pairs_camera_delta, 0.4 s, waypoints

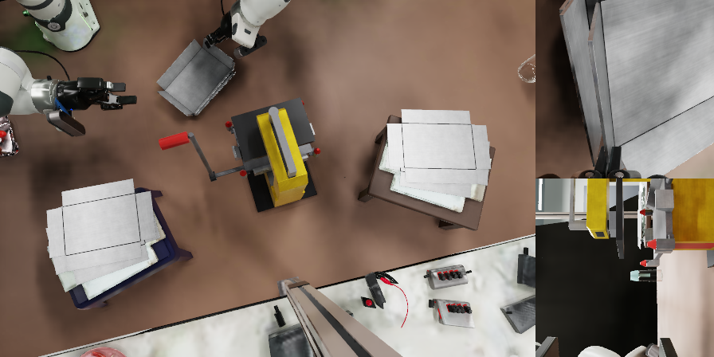R -360 -219 912, 100 -3 0, 0 20 98, 70. L -186 -433 1132, -66 13 74, -57 56 -60, 3. Camera 1078, 0 -21 -98

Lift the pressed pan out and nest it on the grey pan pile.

R: grip=+1 | L: position x=+2 y=-2 z=+1 rotation rx=+0.2 ry=+0.1 rz=+0.1 grip=-3
